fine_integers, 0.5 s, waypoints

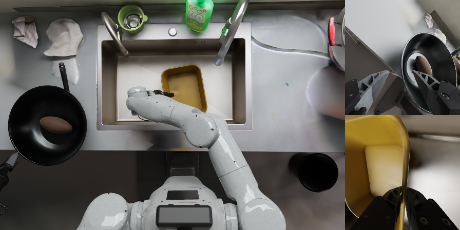R 385 77 51, 14 -36 -92, -15 91 -38, 6. L 127 636 313, 54 0 -84, 59 -72 38, 56. Camera 286 3 1243, 1 4 -100, 0 -100 -4
38454,7712,5111,-2720,29631,-5710,648,12725,63639,31277,26155,10635,7724,5635

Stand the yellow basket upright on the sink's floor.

38549,7869,5026,-2730,29667,-5689,0,12724,63620,31268,26149,10629,7723,5541
